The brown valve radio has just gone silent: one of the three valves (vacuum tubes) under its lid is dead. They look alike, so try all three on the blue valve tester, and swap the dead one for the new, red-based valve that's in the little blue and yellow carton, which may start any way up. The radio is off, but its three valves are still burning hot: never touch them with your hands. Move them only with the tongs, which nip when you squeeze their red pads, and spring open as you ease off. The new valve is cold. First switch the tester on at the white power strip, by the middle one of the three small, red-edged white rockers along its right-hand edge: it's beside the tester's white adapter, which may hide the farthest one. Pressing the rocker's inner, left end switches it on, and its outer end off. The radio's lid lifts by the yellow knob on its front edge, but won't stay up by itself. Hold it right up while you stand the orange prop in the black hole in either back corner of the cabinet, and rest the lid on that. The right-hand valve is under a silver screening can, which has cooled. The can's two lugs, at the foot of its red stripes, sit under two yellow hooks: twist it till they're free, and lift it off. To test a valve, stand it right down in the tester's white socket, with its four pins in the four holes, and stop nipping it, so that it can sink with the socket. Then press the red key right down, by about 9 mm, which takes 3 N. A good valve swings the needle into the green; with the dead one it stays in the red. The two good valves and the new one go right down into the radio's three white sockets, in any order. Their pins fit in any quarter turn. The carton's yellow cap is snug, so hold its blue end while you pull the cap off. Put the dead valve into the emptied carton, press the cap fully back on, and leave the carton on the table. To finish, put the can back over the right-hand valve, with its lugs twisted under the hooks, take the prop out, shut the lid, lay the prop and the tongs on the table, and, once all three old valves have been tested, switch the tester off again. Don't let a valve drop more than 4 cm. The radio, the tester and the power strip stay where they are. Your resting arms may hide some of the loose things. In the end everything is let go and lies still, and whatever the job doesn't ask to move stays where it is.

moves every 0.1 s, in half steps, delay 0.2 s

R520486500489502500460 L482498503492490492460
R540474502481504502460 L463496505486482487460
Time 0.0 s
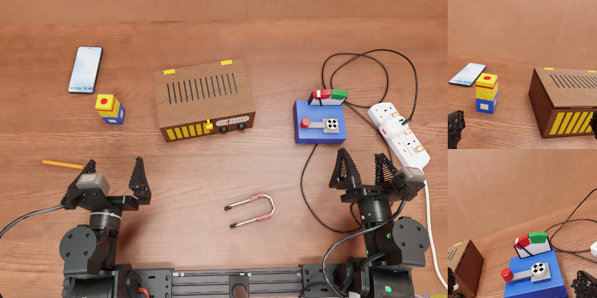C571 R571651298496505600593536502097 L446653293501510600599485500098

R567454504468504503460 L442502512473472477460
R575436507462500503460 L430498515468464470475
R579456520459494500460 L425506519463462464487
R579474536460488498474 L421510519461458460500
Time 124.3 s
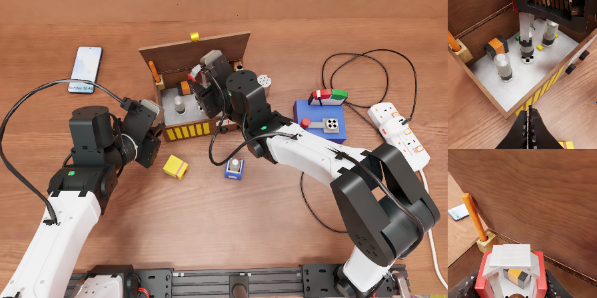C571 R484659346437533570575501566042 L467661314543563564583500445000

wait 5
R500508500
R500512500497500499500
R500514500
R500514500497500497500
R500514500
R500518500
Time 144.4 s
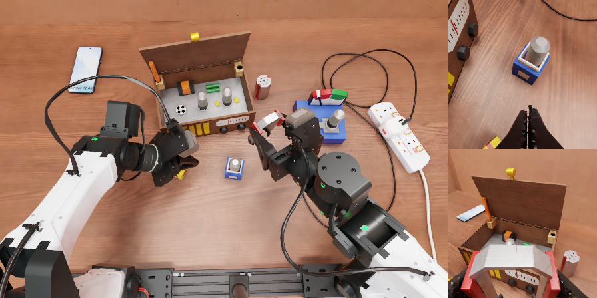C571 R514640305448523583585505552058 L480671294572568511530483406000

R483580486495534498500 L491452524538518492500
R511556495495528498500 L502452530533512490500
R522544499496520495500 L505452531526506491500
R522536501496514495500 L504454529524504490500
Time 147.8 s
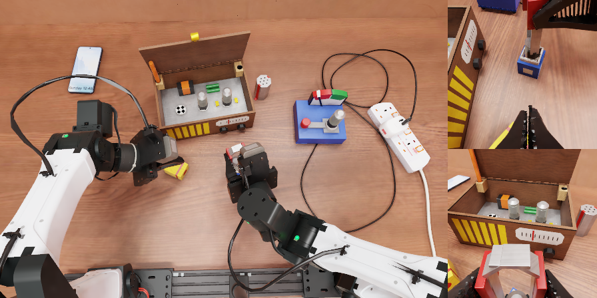C571 R507664301466535587593501536042 L477665295577563515519499402000

R501496502500500500504
hold
hold
hold
R498496501
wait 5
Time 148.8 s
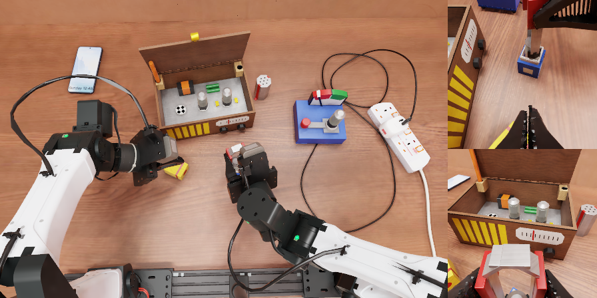C571 R507664301466535587593500536042 L477665295576563515520499402000

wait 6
R509508496499502498500
R518518492498502496500
R521500489502502499500
R525482487506500504500
R523460488511500510500
R520450491512500512500
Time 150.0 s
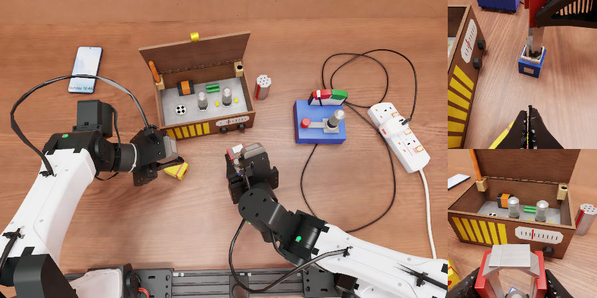C571 R508662300465534587593502536042 L477665295576563515520499402000

R509438496514500513500
R501426502515500515500
R499448503511502510500
R497464503508502508500
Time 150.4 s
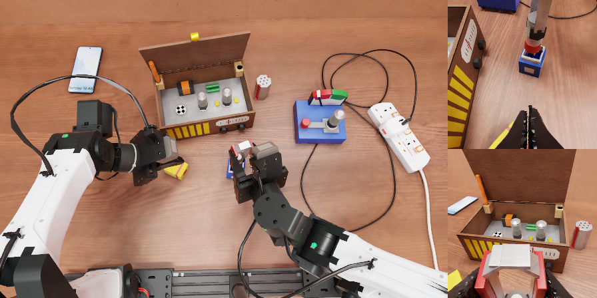C571 R509651300462524589592508537042 L477665295576563515520499402000

R499480503
R499486503
R499486503
R499486503
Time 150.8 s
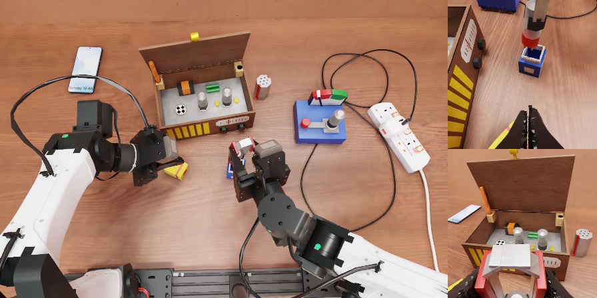C571 R509648300461522590592509538042 L477665295576563515520499402000

R499486503
R502488504
R502492504
R503496501
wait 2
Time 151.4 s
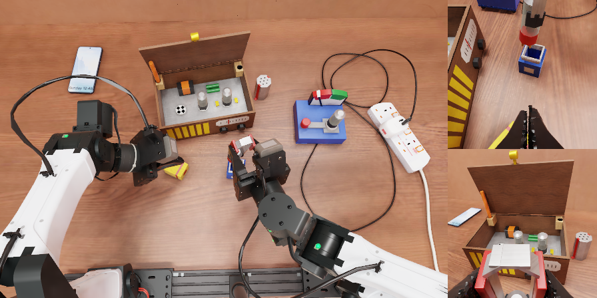C571 R509647300462520590592509537042 L477665295576563515520499402000

hold
hold
R482492523498496496500 L485508500497488503500
R463488546494490492500 L471516497495474504500
R430478574490482487500 L449510513495454504500
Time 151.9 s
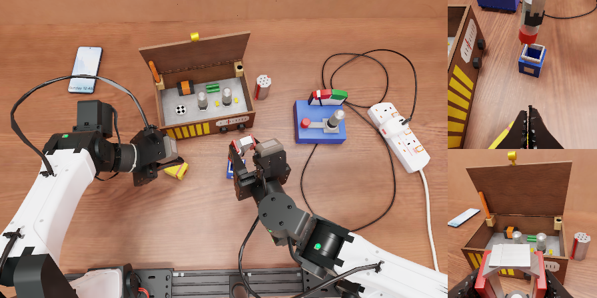C571 R508646301462519591593510537042 L476666295576563516521500402000

R407482586488474481500 L437500530494442502500
R386488595486468482500 L427494543491432500500
R377498599487464484500 L425496543488428497500
R375528600486464482500 L423486549489426496500
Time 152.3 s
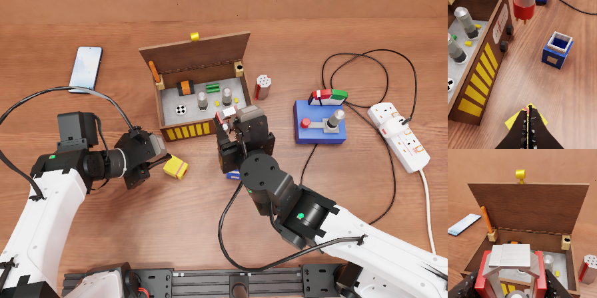C571 R496637316459524588591506541042 L467665300567563539546505411000

R375550600486464482500 L421476554493426494500
R394584592487468484500 L435480546492438492500
R415604587490472487500 L451494532487450490500
R450632555488480488500 L471506515485468491500
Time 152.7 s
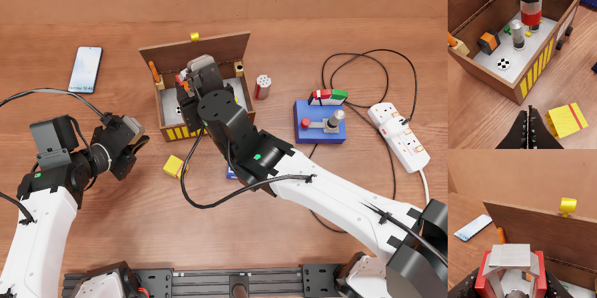C571 R477639335449531580585502553042 L455661309550561561574506433000

R474650526488486488500 L483508507491482493500
R484600509495490493500 L491506504495490498500
R491554504500492500500 L494506502496494500500
R500540500497494499500 L496506502
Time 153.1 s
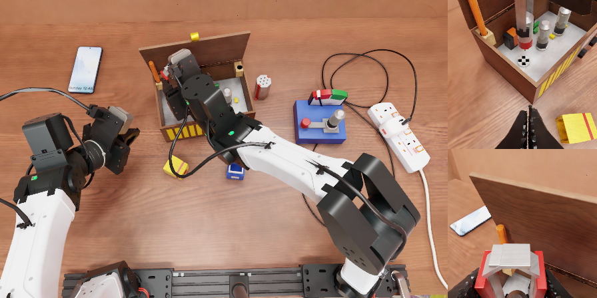C571 R469653343445533577581500558042 L452661310545562564582500443000

R505550496491496495500 L496504502
R508560494488496492500 L498504501
R508558494490496491500
R508558494488496492500
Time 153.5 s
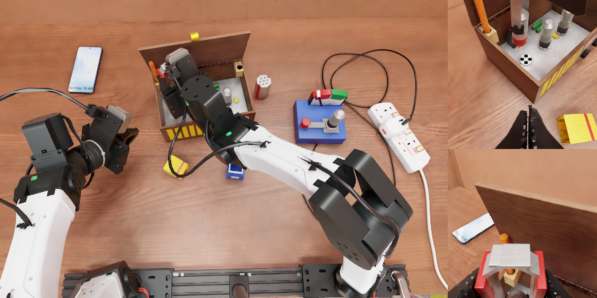C571 R468651344443528578581500559042 L452661311544562565583499444000

R508558494488496492500
R508556494491498493500
R507546495491498493500
R503526497494498496500
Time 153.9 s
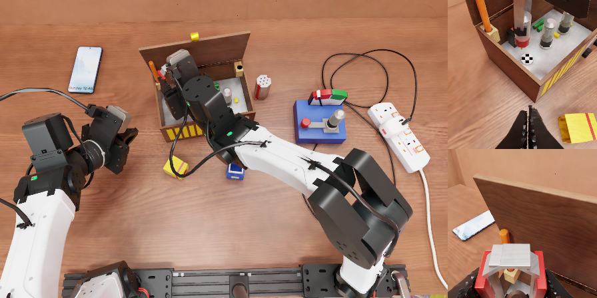C571 R469655343443531576580500560042 L452661311543563565583499445000

hold
R501496502
R501496502
R500496500
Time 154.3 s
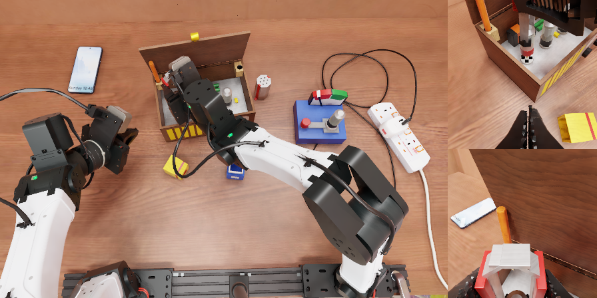C571 R469659343443534575580500561042 L452661311544563564583499445000

R500496500
R500496500
R500496500
R500496500
R500496500
R500496500
R500496500
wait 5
R500502500
R498508501502500499500
R498512501
R498520501498500496500
R498530501498500494500
R498532501498500494500
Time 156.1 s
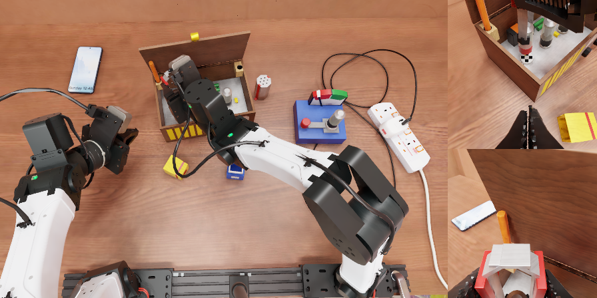C571 R469658343443533575580501561042 L452661310544563564583499445000

R498530501498500494500
R500524500
R500520500
R500520500
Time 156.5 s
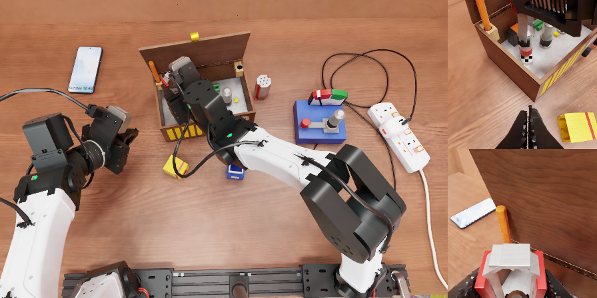C571 R469660343443534575580501561042 L452661310544563564583499445000

R500520500
R500518500
R500512500
R500504500
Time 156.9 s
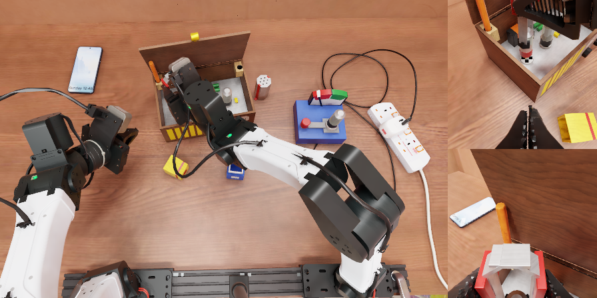C571 R469661343443535574579500561042 L452661311544563564583499445000

R500504500
R500504500
R500504500
hold
R500504500
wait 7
R502510499498500496500
R502514499
R502516499
R502522499496500495500
R504528498495500493500
R504530500495502493500
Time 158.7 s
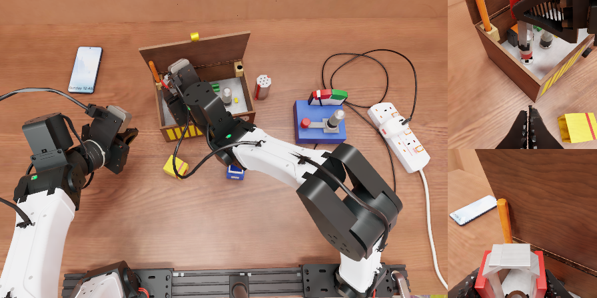C571 R469662343443535574579499561042 L452661311544563564583499445000

R504530500495500493500
R504530500495500493500
R504530500495500493500
R504530500495500493500
R504530500495500493500
R504528500495500493500
R504528500495500493500
R504528500495500493500
R504512500497500497500
R504496500499500498500
R504496500
R504498500
R504498500
R504498500
R504498500
R504498500
R504498500
R503496501
R503502501
R503508501499500498500
R503504503
R503506503500502500500
R503510503
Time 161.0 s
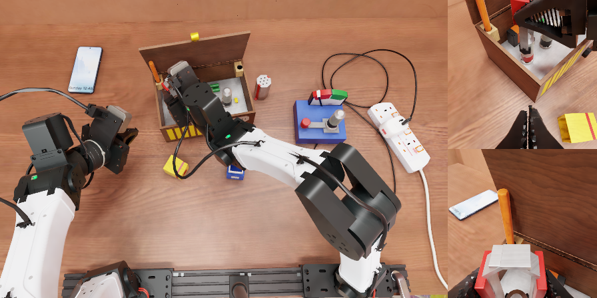C571 R469664342443537573579498562042 L452661311544563564583499445000

R503512503497502499500
R503514503
R503512503
R503512503
R503512503
R503512503
R503512503
R502512504
R502512504
R502510504
R502510504499502498515
R502510504499502498515
R499498503501500502508
R494464502506498508500
